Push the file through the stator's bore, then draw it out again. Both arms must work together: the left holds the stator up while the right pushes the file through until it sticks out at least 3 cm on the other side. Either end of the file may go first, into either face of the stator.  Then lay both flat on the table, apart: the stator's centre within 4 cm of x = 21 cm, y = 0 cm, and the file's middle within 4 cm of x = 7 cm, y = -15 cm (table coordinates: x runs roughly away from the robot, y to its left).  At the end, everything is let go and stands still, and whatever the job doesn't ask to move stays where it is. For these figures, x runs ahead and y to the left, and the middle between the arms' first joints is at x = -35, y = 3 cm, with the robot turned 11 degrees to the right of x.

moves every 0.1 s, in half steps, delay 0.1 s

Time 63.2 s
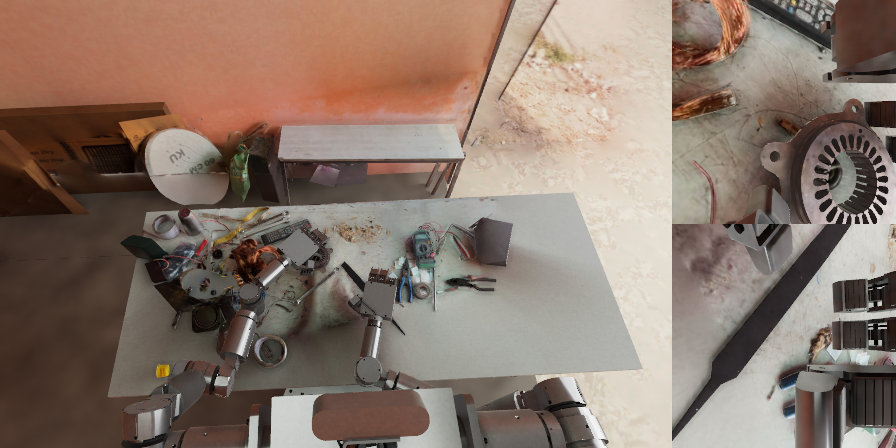C562 R529809347494597522434513426043e578773253 L474816382497599490523510597083e422767275

R502492502500496500500
R502492502
R502492502500498500500
R502494502500496500500
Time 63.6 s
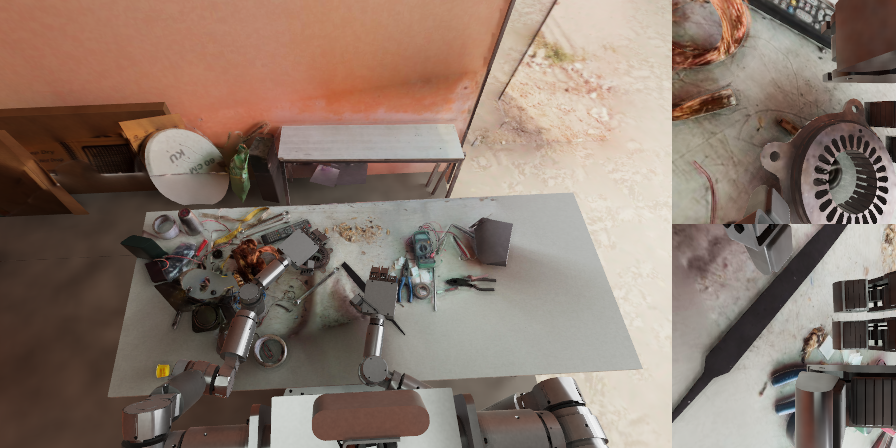C562 R530807348493597522436513424043e579774250 L474816382497599490523510597083e422767275

R502494502
R502496500e497498484
R500496500500498500500e497498482
R500496500
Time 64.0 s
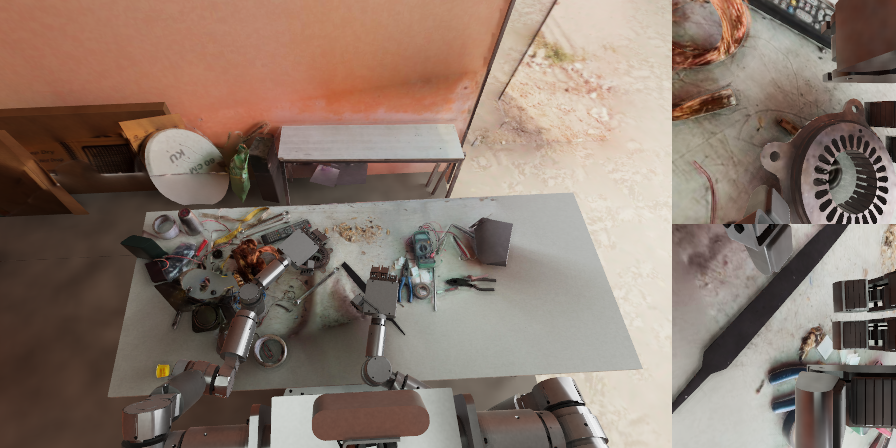C562 R530806348493597521438513423043e580774249 L474816382497599490523510597083e422767275

R502496500
R502496500500498500500
R502496502
R502498502500498500500
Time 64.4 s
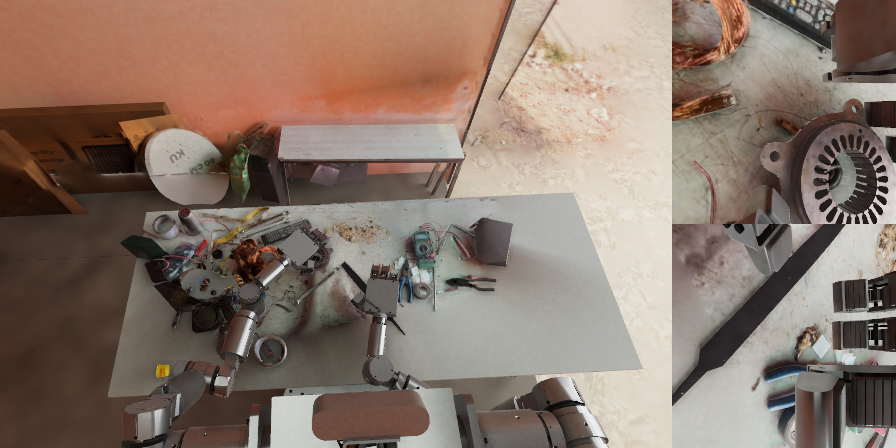C562 R530804348493597522438513422043e580774248 L474816382497599490523510597083e422767275

R500496500
R500496500498498500500
R500496500498496500500
R500496500e499498486
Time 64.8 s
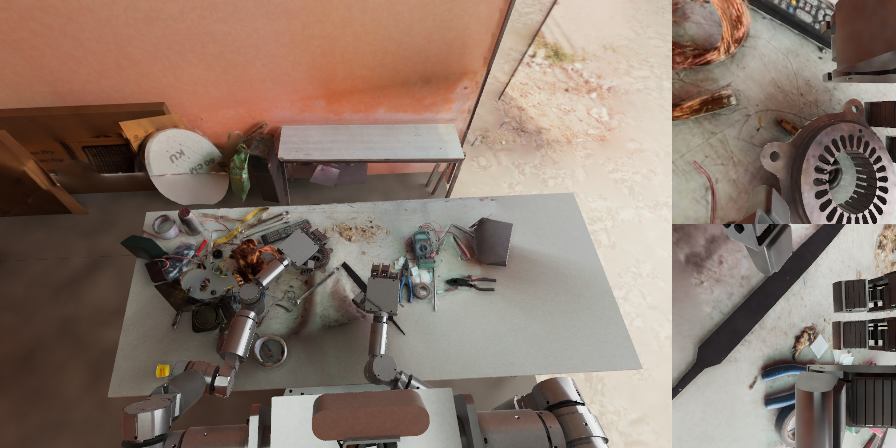C562 R531804349492598521440512421043e580775247 L474816382497599490523510597083e422767275

R502498500e495498486
hold
hold
hold
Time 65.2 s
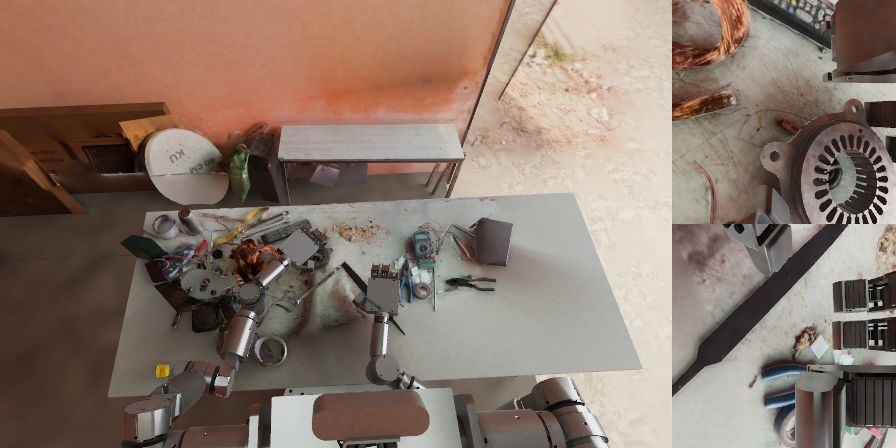C562 R531804348492598520441512420043e581775245 L474816382497599490523510597083e422767275

hold
L500506502
L502512502
L504514500
L504514500
L502514500
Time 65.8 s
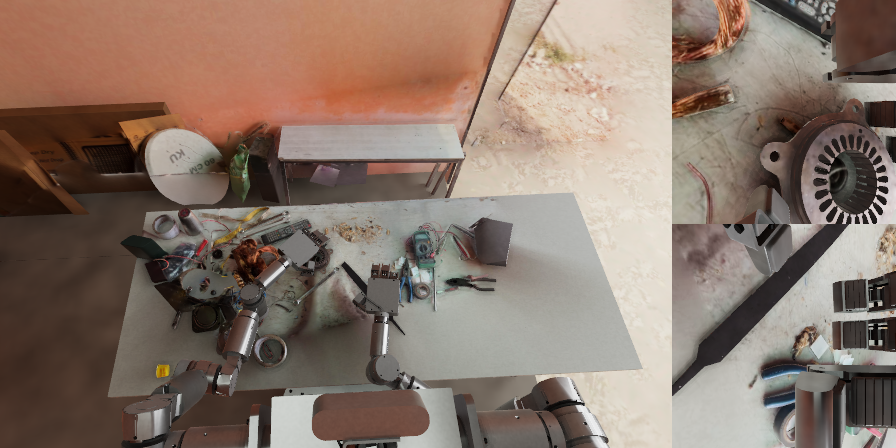C562 R531804348492598520441512420043e581775245 L474818382497600490523510597083e424767275

L502514500
L500510500498500500539
L500502500498500500539
L498500500500500500514
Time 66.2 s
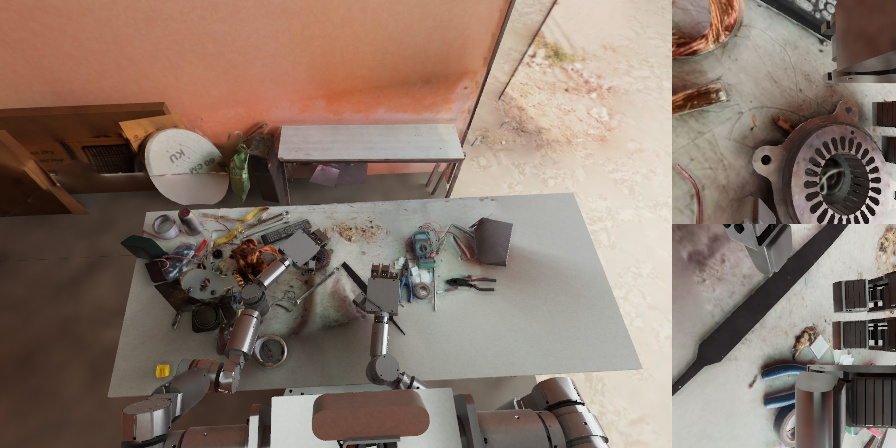C562 R531804348492598520441512420043e581775245 L474819383498600491523510597105e425766276

hold
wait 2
L500490500
L500478500
L498474500
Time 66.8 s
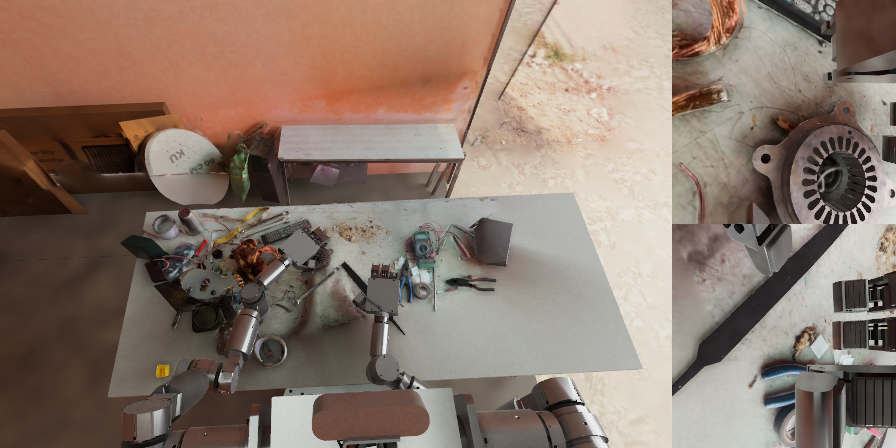C562 R531804348492598520441512420043e581775245 L475817383499600490523510597112e424766276

L498474502
L498474502
L498486500
L498486500
